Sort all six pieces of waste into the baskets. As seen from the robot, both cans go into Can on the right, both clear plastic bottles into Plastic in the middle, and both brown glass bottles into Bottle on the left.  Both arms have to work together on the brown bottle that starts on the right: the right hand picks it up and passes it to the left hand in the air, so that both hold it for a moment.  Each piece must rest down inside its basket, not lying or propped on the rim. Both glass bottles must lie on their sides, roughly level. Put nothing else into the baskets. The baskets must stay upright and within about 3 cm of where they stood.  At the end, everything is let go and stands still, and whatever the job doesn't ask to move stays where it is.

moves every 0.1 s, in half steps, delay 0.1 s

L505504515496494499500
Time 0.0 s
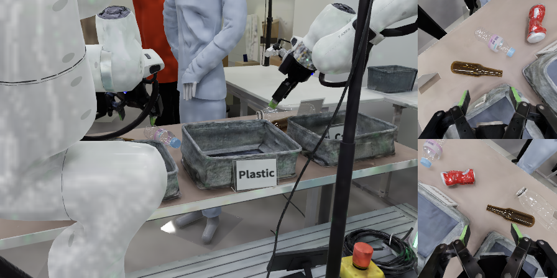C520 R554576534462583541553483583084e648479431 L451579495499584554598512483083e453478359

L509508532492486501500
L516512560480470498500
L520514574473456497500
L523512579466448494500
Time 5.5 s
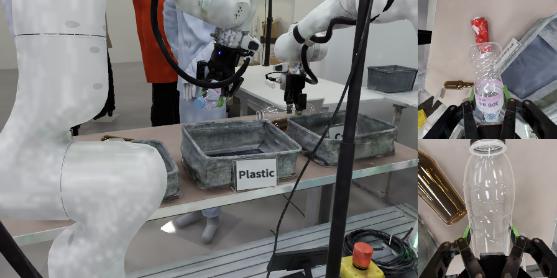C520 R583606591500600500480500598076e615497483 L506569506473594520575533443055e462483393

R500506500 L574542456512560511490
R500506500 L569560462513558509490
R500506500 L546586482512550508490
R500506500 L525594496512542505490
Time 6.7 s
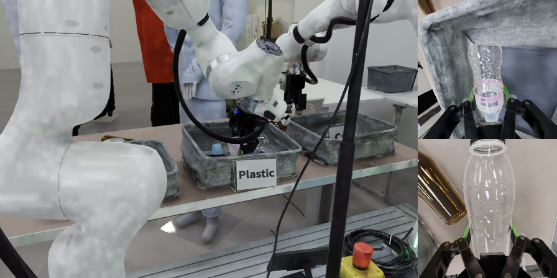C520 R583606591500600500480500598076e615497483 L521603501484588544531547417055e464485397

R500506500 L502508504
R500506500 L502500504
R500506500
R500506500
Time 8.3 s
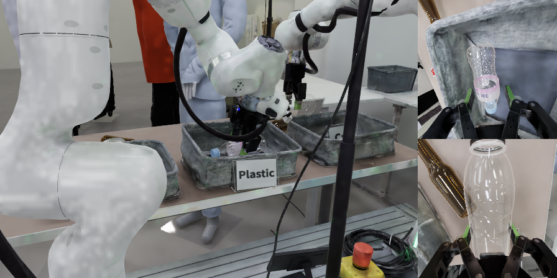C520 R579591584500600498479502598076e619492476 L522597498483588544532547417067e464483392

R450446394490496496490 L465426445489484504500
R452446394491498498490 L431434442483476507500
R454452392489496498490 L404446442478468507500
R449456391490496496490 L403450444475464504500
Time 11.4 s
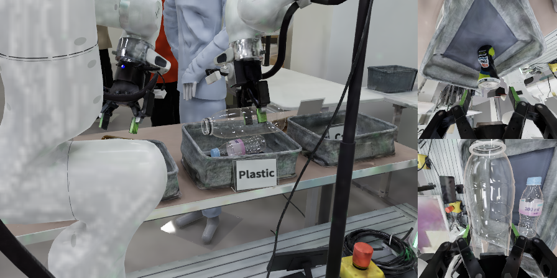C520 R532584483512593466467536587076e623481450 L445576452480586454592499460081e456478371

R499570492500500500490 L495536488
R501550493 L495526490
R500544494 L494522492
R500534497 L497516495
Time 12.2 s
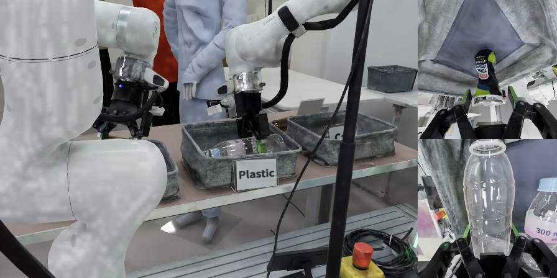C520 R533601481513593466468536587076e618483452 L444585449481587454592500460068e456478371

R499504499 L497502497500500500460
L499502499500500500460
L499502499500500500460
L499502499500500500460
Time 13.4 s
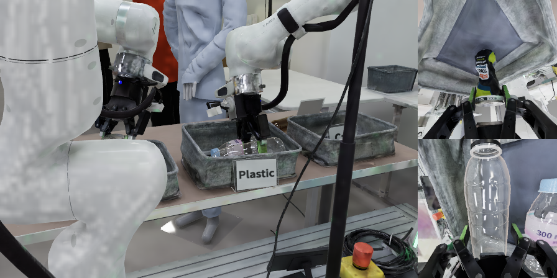C520 R532600482512593466467536588084e618483452 L444578450480587455592500460056e456478369

R496426526 L546384530507508495490
R498406536 L570396538511510491490
R528404546 L601424546515514489490
R558416552503500500500 L612440548516516488490
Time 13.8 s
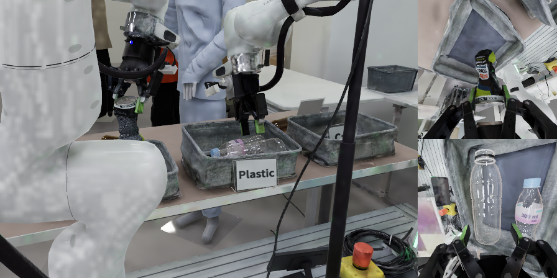C520 R532583488512593466467536588084e623482451 L458557458482592464588499453056e457478366

R595440555 L621460551518516486490
R612452551506500500500 L621472554519516485490
R625468549506498500500 L622484552519518482490
R626474548507498501500 L626488550519520482490
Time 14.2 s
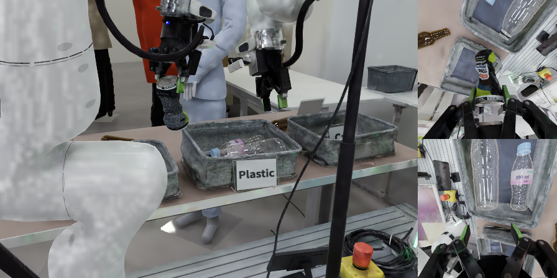C520 R553572500511594469467533589084e636479447 L483551469489597480581497441056e458478369

R627480543506500502500 L626494550519520479490
R627482543507500501500 L626498550520520478490
R629486542507500501500 L625502549518520476490
R629488542507498501500 L626506548518520476490
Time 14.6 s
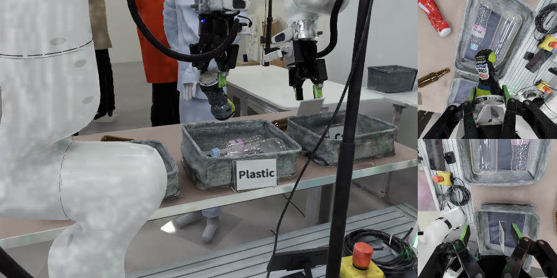C520 R576568508510596473467529590084e649478440 L506550478501600493572494430056e460478373

R630492540506498502500 L626510548517520475490
R631494542506500502500 L625514549515520474490
R630496540507500501500 L627518546514520472490
R630496540507500501500 L628520549514520472490
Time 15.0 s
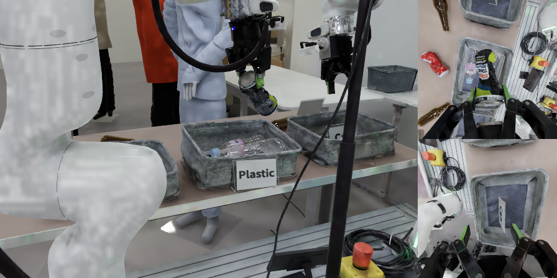C520 R606566518508597478466523591084e660480431 L536554489522598504557491419056e462480382

R630498537506500502500 L626524548513518474490
R630498540504500501500 L626526545510518474490
R623500536504498501500 L626532545510518474490
R611502534 L625536546508516475490
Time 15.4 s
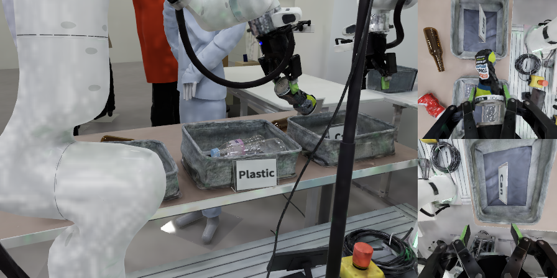C520 R632566526506598481466520592084e666482426 L561560499541591508544489411056e467486396

R582502525 L623544542507514477490
R559500518501500499500 L622548541506514478490
R523500510 L604564536504512480490
R509500505 L590572531502510483490
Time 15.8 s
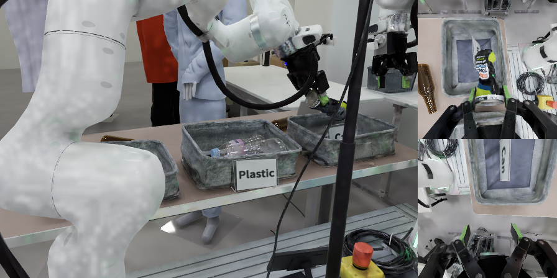C520 R644566529506598482466519592084e667483425 L585572507555583508533487407056e473496412

L555570516502508489490
L529564507501506493490
L505552497
L504544496
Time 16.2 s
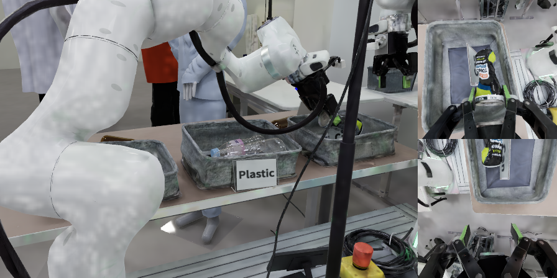C520 R644566529506598482465519592084e667483425 L592587509559580506529485405056e477504421

L504534496
L505526497
L503520500
L504516498
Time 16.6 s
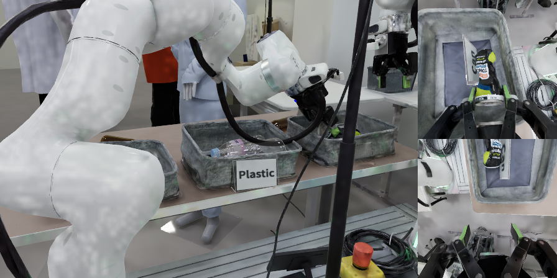C520 R645566529506598482465519592084e667483425 L592594508559580506529486405056e477507423

L504508498
hold
L503496500
L501496499
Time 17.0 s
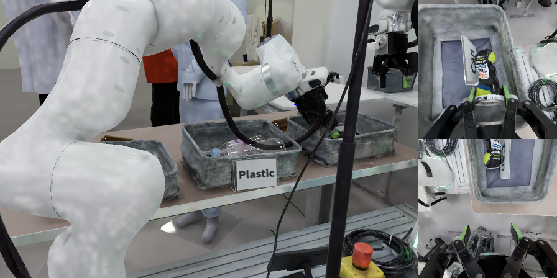C520 R645566529506598482466519592084e667483425 L592595508559580506529486405056e478507423

L501496499
L501496499
hold
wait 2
R486506509501500501500 L500498500500500500514
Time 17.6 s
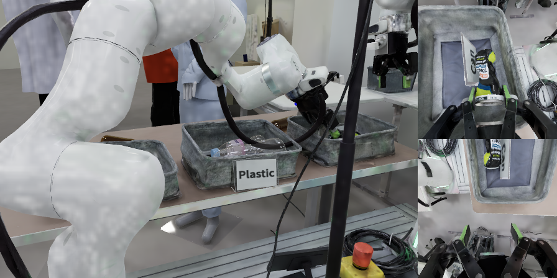C520 R645566529506598482466519592084e666483426 L593595508560580506529486405056e478507423

R471510517502498504500 L500498500500500500512
R438522536501496508500 L500496500500500500512
R419528549501494511500 L500496500500500500506
R402534563501490514500 L499476504
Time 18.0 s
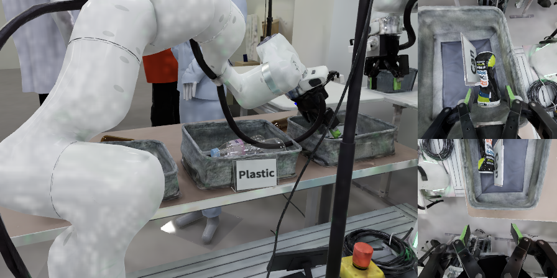C520 R634569536502599484462516591084e663481433 L593594508560580506529486405068e477506423

R395534565501488517500 L499458507
R394532566500488521500 L485428511499498501500
R394534566499488523500 L474416512
R396534566499486523494 L432418507496492504500
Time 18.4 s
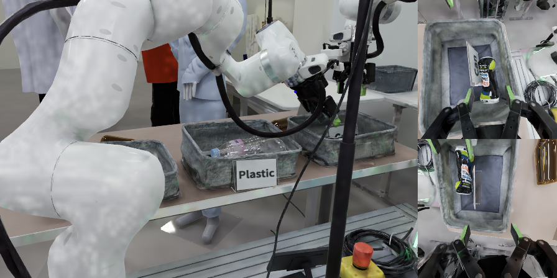C520 R612576548491598483452510587084e650479448 L590581510560580506529486405068e474502419

R394534566499486523494 L401428500493486505500
R394534566498486520494 L375440493492484506500
R395534567498486520500 L375444488492484506500
R402532563498490517500 L376450486489482506500
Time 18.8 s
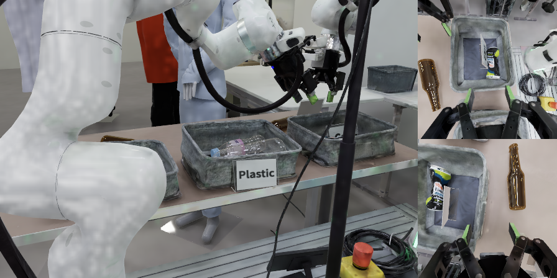C520 R590584562480596481442504581076e634483462 L567567510556583508540482410068e467491408

R410526557497492516500 L375454488488480505500
R437518541498494509500 L370454487488480505505
R458512529498496506500 L370454489488480505505
R481504512 L372458488488480505505
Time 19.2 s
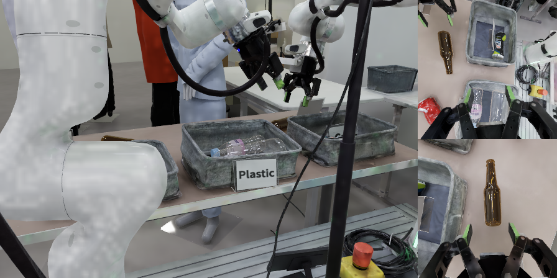C520 R576589570475594479438501579076e621488472 L541557508551585508554476419073e461484394

R495498503 L373460489488480505500
L372460488487480502500
L370458487487480502500
L369460488489482501500
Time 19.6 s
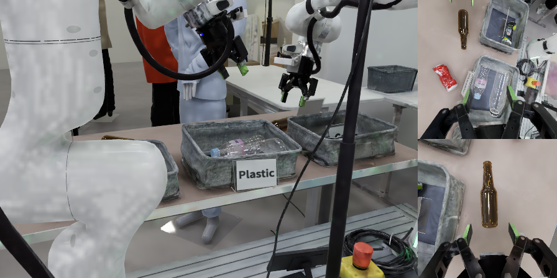C520 R575589571474594478438501579076e620489474 L514548506548587508565470430073e457480384

L370462489490484502500
L379464489492486501500
L386466490492488501500
L416476492494494500500
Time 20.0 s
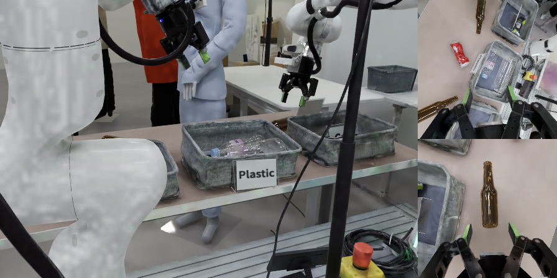C520 R575589571473594478438501579076e620489474 L488540504547588507572466440073e455479379

L442484496496498502500
L479494500
L493498502
hold
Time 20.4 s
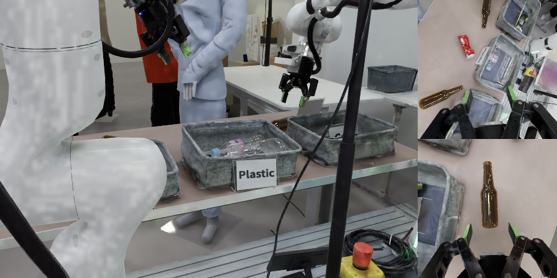C520 R575589571473594478438501579076e621489474 L481538503547588506573465441073e454479379

hold
hold
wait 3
R500518500
R499536499
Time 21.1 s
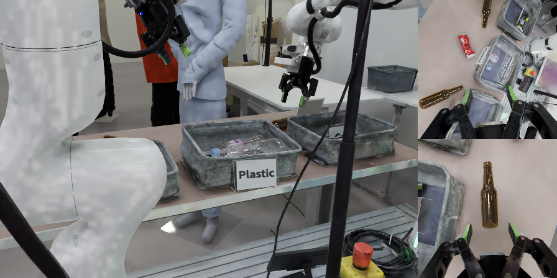C520 R575589570473594478438501579076e620490474 L481538503547588506573465441073e454479379

R496556499
R493560499
R494550500
R497540500
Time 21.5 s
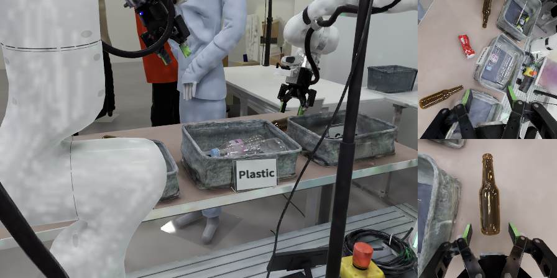C520 R574601570473594478438501579076e618491476 L481538503547588506573465441073e454479379

R499530501
R497528500
R497522500
R497518500
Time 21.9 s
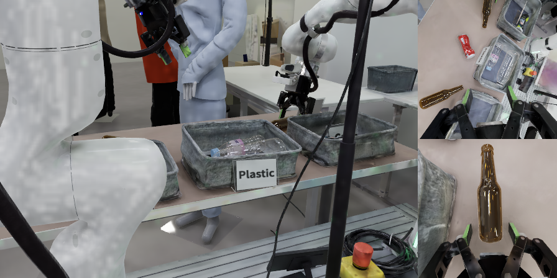C520 R574606569473594478438501579076e616493478 L481538503547588506573465441073e454479379

R499510501500500500460
R500508503500500500460
R500506503500500500460
R499504501500500500466
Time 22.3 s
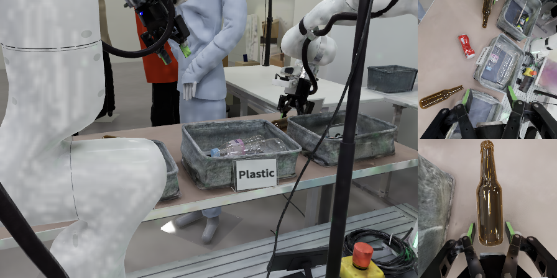C520 R574607570473594478438501579054e616493478 L481538503547588506573465441073e454479379

R500504500500500500476
R500504500500500500476
R500504500500500500476
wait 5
R500484500
R501464501
R484430488503498503490
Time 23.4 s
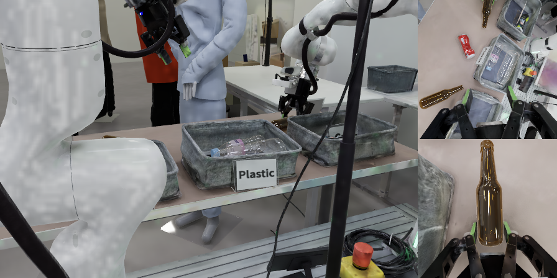C520 R574606570473594479438500579054e617492476 L481538503547588506573465441073e454479379

R464408474504498504490
R433412449509496505490
R414426434510494506490
R404438428513492509490
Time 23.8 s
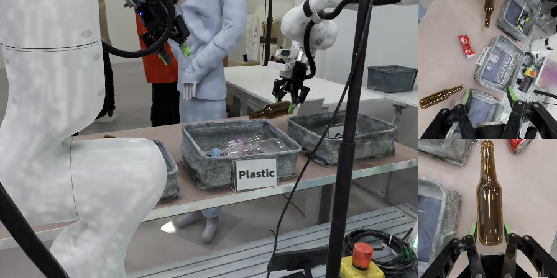C520 R561588561469593483436492576054e623486468 L481538503547588506573465441073e454479379

R405440429515492510490
R407442431516492512490
R404444428516492515490
R402448429516492515490
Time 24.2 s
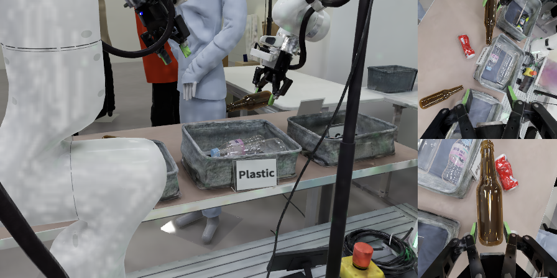C520 R543578548462592490432480571054e628482458 L481538503547588506573465441073e454479379

R401450428515492516490
R398452428515492516490
R398452428514492518490
R398452428512494516490
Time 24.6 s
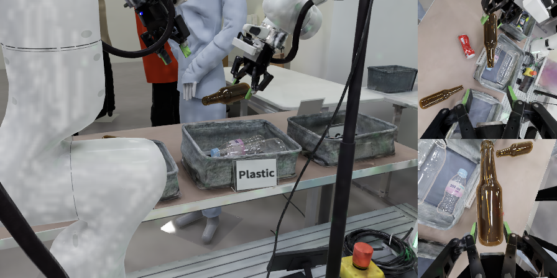C520 R519567531451587498431462562054e631480451 L481538503547588506573465441073e454479379

R396452427511494515490
R402456432509494511490
R408458438508496509490
R432470459506498505490
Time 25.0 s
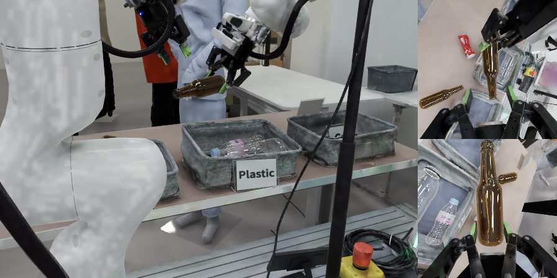C520 R499558516443582501432452555054e630480449 L481538503547588506573465441073e454479379

R453478472
R481488491
R493492502
R500496503
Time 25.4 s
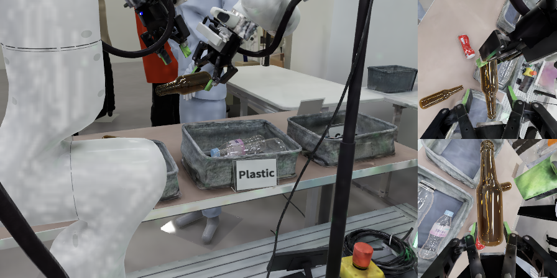C520 R493556512442582502432451554054e627480449 L481538503547588506573465441073e454479379

hold
R499496501
R499496501
hold
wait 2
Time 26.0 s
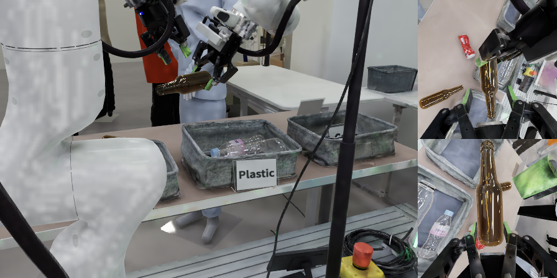C520 R493556513442582502432451555054e627480449 L481538503547588506573465441073e454479379

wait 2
L505516497
L511532494
L516550490503502500500
L518552489
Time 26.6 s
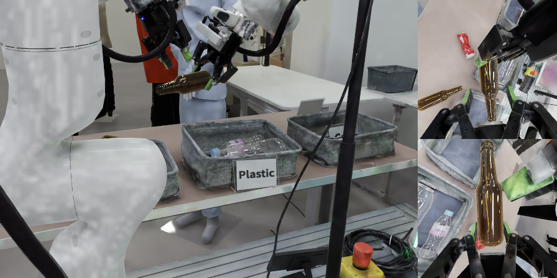C520 R493555513443582502432451555054e627480449 L483544502546588506573466441073e454479379

L516546488
L514538491
L511528494
L510522495
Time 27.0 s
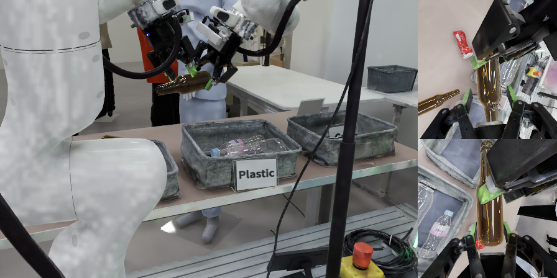C520 R493555513443582502432451555054e627480449 L486552501546588506573466440073e455479378

L507518495
L507516495
L504510496501500499460
L504504498501500499460
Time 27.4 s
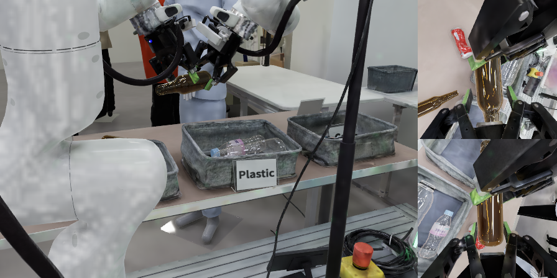C520 R493555513443582502432451555054e627480449 L487556500547588506573466440071e455479377

L503502497500500500460
L503504497500500500469
L503504497500500500476
L503502497500500500476
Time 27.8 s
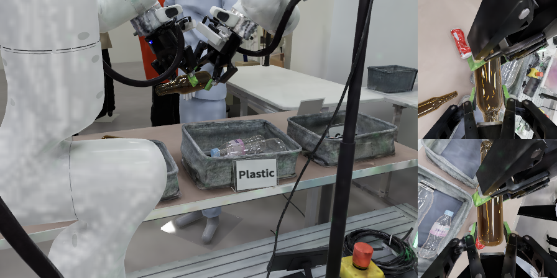C520 R493556512443582502432451554054e627480449 L487556500547588506573466440053e455479377

L501502499500500500476
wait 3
R500496500500500503522
R500496500500500503522
R501494499500500503522
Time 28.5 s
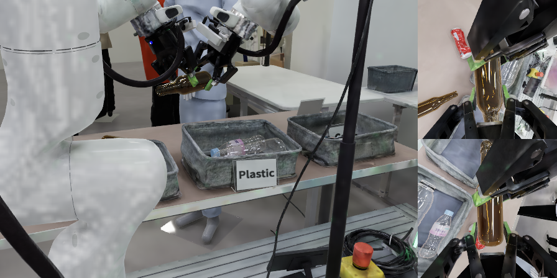C520 R492555513442581503433450555061e627480449 L487556500547588506573466440053e455479377

R503498497500498500515
R512488492500498497506 L497494503
R519476490 L499496501
R533454487 L488500487499502499490
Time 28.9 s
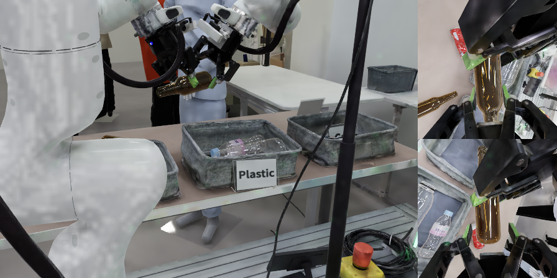C520 R494551512442581502432450554076e630480448 L487556500547588507573466440053e455478376

R542446486 L477504472499504499490
R540484512497498492500 L454510446501510499490
R535524536496496486500 L443516428501516499490
R523572568493492478500 L431526409500522497490
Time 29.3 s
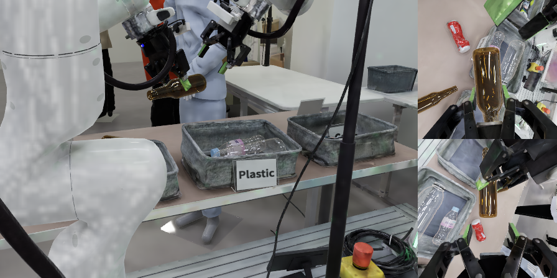C520 R502546514445584500430454554076e633480448 L479558490547588503568466435053e455478371

R513586576490488472500 L425530407500524497490
R512592580488484465500 L425538404500528500490
R509592583491484462500 L426540405500530500490
R506594578493484462500 L432548408499530499490
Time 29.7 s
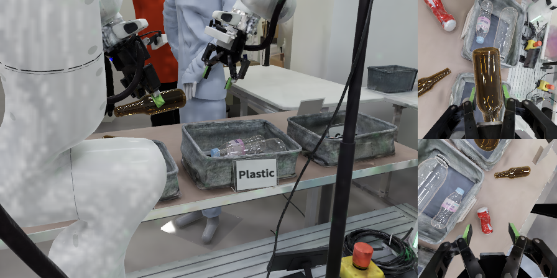C520 R505565530466594490417475550076e617486458 L464565471548588493553465423053e456478362

R505596576494482465500 L431556412500530497490
R504590573494484471500 L440570417501528499490
R506582569496488475500 L446578423500526500490
R503556548499492483500 L465586443500520500490
